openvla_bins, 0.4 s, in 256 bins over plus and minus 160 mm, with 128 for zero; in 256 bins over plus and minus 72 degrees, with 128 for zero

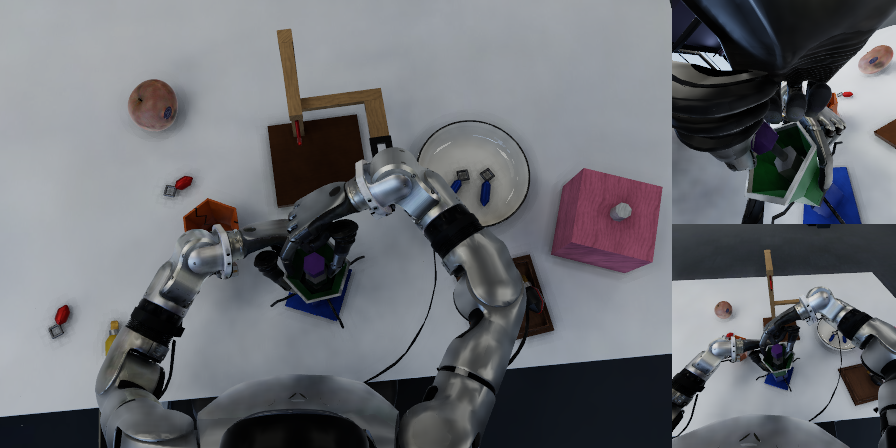R -29 58 797, -3 86 50, 100 5 -4, 42, tips -14 -70 138, -14 -125 135, 0 -77 86, 15 -79 83, 27 -83 74. L -35 72 876, 60 73 32, 73 -67 17, 53, tips -4 65 135, -6 132 132, 6 81 79, 21 84 75, 35 84 71. Camera 956, 0 -26 -97

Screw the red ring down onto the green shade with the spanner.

127 129 127 128 127 127 131 128 128 128 128 128 128 128 128 128 128 128 128 128 128 128 128 128 128 128 128 128 123 128 128 128 128 128 128 128 128 128 128 128 128 128 128 128
